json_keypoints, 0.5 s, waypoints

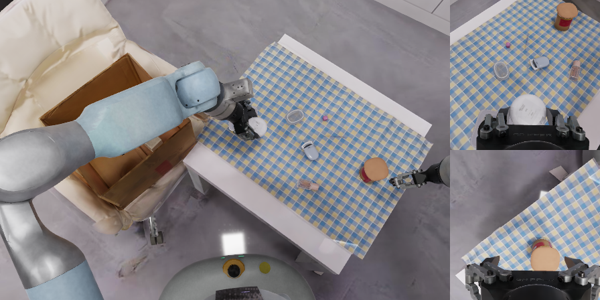R 324 -474 150, 17 2 -99, -18 98 -1, 103. L 499 -102 149, -2 -49 -87, -100 2 1, 58. Camera 171 18 1075, 28 -3 -96, -10 -99 0
{"right": {"points": [304.1, -477.3, 268.6, 335.1, -535.2, 150.7, 313.4, -413.7, 150.0]}, "left": {"points": [501.0, -43.4, 253.5, 460.2, -101.8, 149.4, 537.9, -103.0, 148.6]}}

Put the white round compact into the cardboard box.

{"right": {"points": [304.0, -477.3, 268.5, 335.0, -535.1, 150.6, 313.3, -413.6, 149.9]}, "left": {"points": [498.8, 130.4, 354.5, 474.3, 85.5, 244.4, 510.7, 83.0, 243.4]}}
